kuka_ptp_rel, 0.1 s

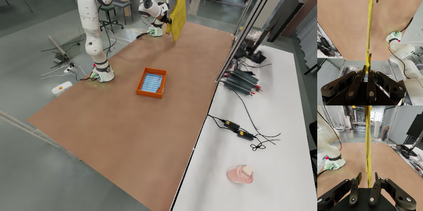R joints 39 10 31 -116 69 178 -84, 319 140 342, 21 79 -57, 98 -17 13, 50. L joints -32 4 -25 -68 35 41 53, 334 312 608, -2 62 -79, -100 -2 0, 11. Camera 873 -1142 877, -24 53 -81, 88 48 5

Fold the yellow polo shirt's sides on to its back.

R: PTP_REL {A1 0.01, A2 0.01, A3 0.07, A4 -0.03, A5 0.15, A6 0.24, A7 -0.18}
R: GRIP(10.1)
L: GRIP(0.3)
